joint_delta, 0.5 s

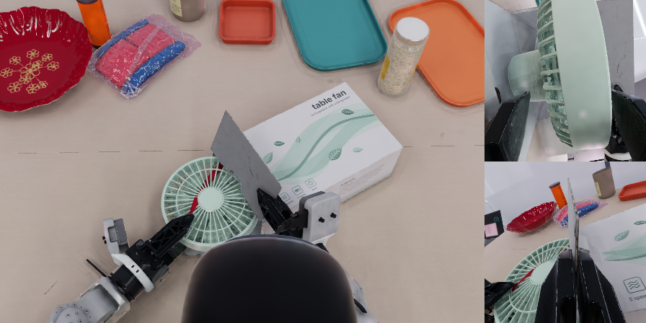R joints -5 4 9 -31 18 36 13, 311 -4 128, 83 56 -2, 51 -78 -36, 2. L joints -4 39 -17 7 -106 25 -30, 289 106 57, 75 -66 3, -12 -9 99, 63. Camera -60 14 815, 52 2 -85, 5 -100 1

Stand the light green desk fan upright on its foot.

R472501523538497465436498 L522434542433509448613501
